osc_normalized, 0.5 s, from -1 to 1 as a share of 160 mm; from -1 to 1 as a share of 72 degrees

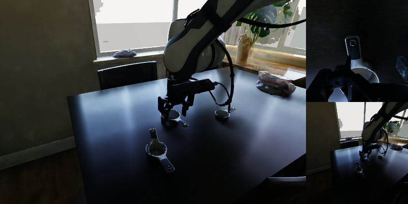R 660 153 81, 4 -2 -100, 8 100 -2, 74. Camera 207 502 439, 78 -43 -46, -48 -88 0

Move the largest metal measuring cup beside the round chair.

[0.000, -0.122, -0.041, 0.001, 0.016, 0.043, -0.67]
